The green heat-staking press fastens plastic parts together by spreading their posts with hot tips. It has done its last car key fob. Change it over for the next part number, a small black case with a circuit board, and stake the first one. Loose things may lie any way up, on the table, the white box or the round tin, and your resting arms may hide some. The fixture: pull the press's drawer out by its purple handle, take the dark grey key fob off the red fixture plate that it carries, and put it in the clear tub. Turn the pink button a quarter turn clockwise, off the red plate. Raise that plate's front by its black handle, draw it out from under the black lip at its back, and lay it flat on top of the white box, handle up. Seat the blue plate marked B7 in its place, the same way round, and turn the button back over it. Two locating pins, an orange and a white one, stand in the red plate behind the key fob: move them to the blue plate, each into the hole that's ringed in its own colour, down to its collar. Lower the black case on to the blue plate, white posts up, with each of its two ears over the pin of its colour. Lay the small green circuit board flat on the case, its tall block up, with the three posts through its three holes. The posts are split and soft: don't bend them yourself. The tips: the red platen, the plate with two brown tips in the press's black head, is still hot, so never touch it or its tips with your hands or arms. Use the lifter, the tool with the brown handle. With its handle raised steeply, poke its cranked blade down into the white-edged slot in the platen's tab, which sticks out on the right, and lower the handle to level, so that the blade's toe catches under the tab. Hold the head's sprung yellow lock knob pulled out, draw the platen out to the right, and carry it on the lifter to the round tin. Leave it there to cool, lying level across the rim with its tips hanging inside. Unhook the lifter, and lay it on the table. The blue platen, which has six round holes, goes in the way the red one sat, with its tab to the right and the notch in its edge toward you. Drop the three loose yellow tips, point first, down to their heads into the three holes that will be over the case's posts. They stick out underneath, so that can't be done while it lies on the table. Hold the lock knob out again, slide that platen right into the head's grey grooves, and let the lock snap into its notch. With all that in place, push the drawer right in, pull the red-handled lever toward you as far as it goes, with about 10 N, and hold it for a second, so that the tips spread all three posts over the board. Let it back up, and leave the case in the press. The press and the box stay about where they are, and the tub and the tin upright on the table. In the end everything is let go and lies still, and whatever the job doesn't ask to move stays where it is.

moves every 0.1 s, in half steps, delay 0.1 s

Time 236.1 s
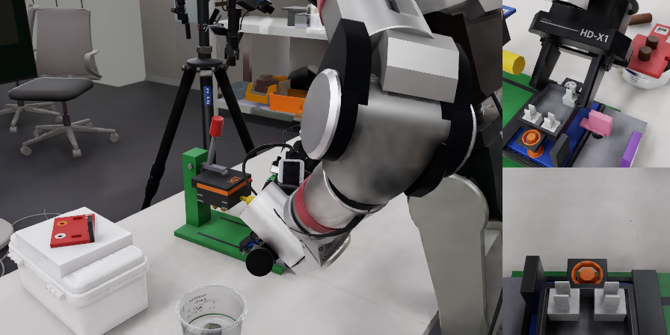C523 R511631485456557431416500554050e592559530 L516608448508542590600500491060e527531353

R500506500
R499506502
R499506502
R498504499
R498504499
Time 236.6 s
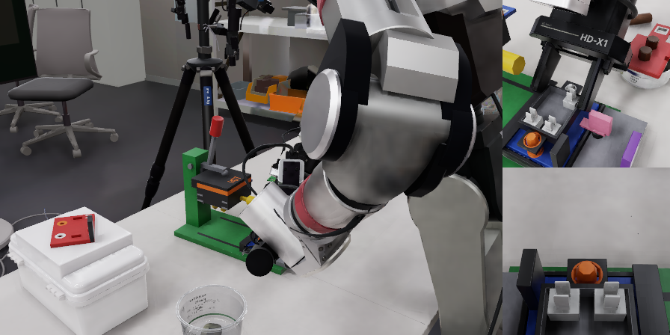C523 R511633485456557431416500554050e591559529 L516608448508542590600500491060e527531353

R500506500
R500506500
R500506500
R500506500
R499506502
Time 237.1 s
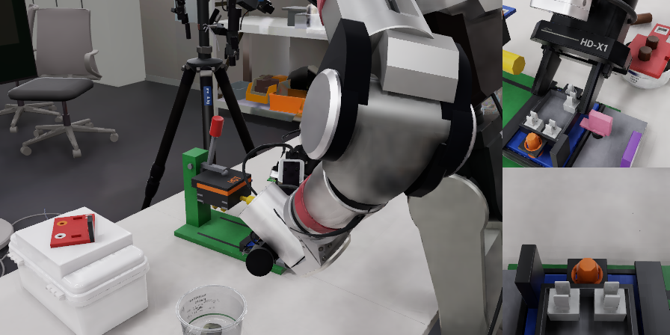C523 R511634485456557431416500554050e591560528 L516608448508542590600500491060e527531353

R500506500
R500504500
hold
hold
hold
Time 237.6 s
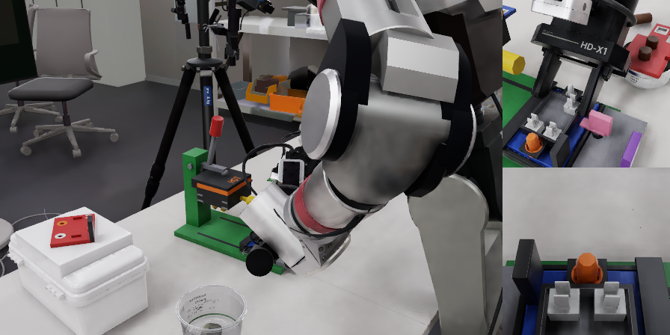C523 R511635485456557431416500554050e590560528 L516608448508542590600500491060e527531353

hold
R500502500500502500514
R500502500500502500507
hold
hold
hold
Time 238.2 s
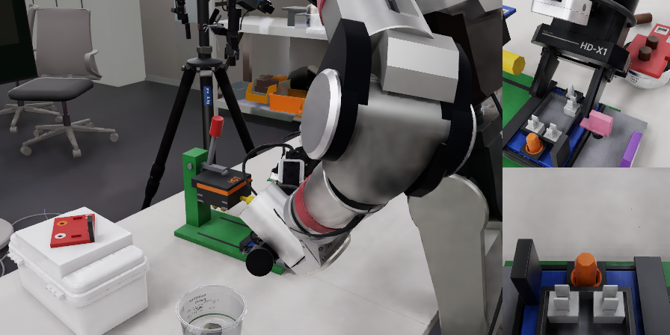C523 R511635485455557431416500555057e591560528 L516608448508542590600500491060e527531353

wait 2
R504494508
R507488513
R522472536
R535458552
R524474537
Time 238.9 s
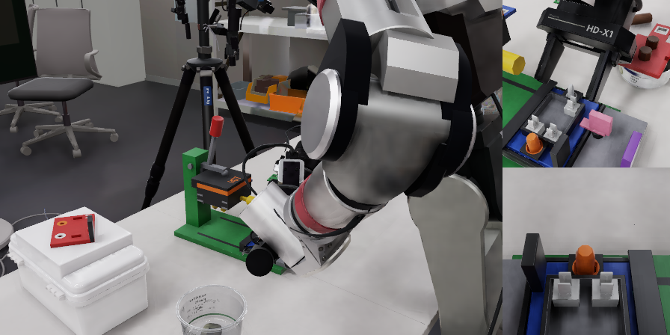C523 R515630492455557432416500555057e595558531 L516608448508542590600500491060e527531353

R507492508
hold
hold
hold
R498502506500504500500e503502497
R483504530500522497500e512504489
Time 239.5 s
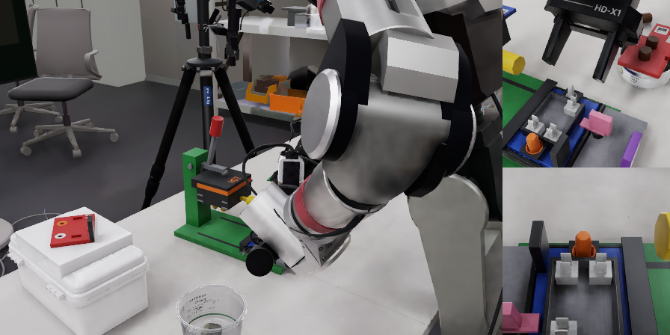C523 R516629493454557432417500556057e599557533 L516608448508542590600500491060e527531353

R467510566502544494500e525510479
R465512600502564494500e536512468
R479514635501578493500e547512458
R508518666499588492500e550510453
R540518686501594493500e554506451
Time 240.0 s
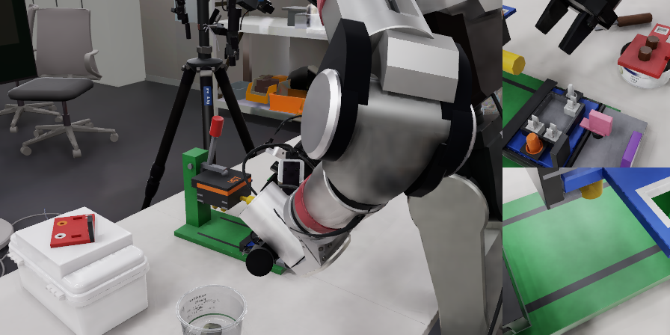C523 R510632524427562470465504594057e608559525 L516608448508542590600500491060e527531353

R576518692502592494500e553502450
R602512680505584497500e549498452
R613506653507572498500e544496458
R602500613506554499500e534494468
R567498567504532498500e519496479
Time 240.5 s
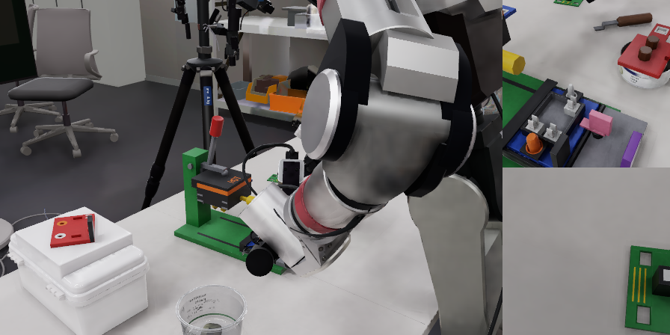C523 R535635566428564527536501593057e619559515 L516608448508542590600500491060e527531353

R527498524501512498500e508498491
R502498504
hold
hold
hold
R489502507502500501479
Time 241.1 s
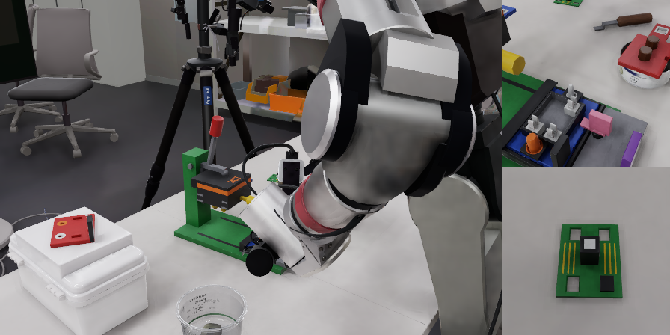C523 R538634569430564531540500592057e620559513 L516608448508542590600500491060e527531353

R478504511502500504479
R473504511502500504489
R474506513503500503500
R474506513502500504500
R473506511502502504500
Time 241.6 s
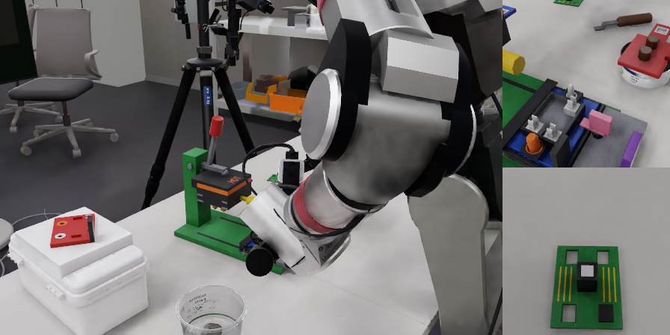C523 R532636572428561532541500591036e615560516 L516608448508542590600500491060e527531353

R474506513
R477506507502500504500
R477508510502500504495
R477510512500502503495
R474508513
